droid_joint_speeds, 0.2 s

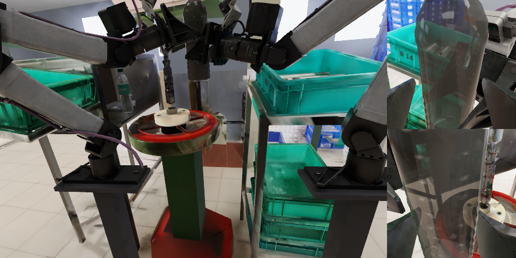R joints 62 75 39 49 2 3, 205 67 293, 49 84 23, 87 -49 -6, 67. L joints -27 47 33 36 40 -19, 202 73 343, 34 -90 28, -94 -33 9, 86. Camera -404 -5 277, 93 15 -34, 13 -99 -7

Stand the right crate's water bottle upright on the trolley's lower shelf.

[0.00, 0.00, 0.00, 0.00, 0.00, 0.00, 0.43, -0.11, 0.12, 0.05, 0.03, -0.07, 0.07, 0.00]
